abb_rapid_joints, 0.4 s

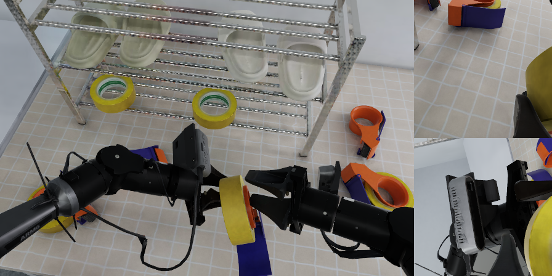R joints 17 72 -47 85 53 -4, 245 -38 274, 27 93 -27, -24 -21 -95, 54. L joints -26 82 -52 -75 47 93, 261 7 208, 18 -86 -48, -96 -27 12, 31. Camera 13 2 768, 54 10 -84, 18 -98 0
T_ROB_R: MoveAbsJ [17.1,72.3,-46.6,85.4,52.8,-4.2], vmax, fine, tool0;
T_ROB_R: g_MoveTo 53.8;
T_ROB_L: MoveAbsJ [-26.3,81.6,-52.2,-75.0,46.9,92.9], vmax, fine, tool0;
T_ROB_L: g_MoveTo 31.2;

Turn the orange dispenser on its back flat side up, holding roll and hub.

T_ROB_R: MoveAbsJ [11.9,71.7,-46.0,79.5,58.1,-4.9], vmax, fine, tool0;
T_ROB_R: g_MoveTo 54.5;
T_ROB_L: MoveAbsJ [-23.8,74.1,-56.0,-65.6,49.5,89.5], vmax, fine, tool0;
T_ROB_L: g_MoveTo 0.0;
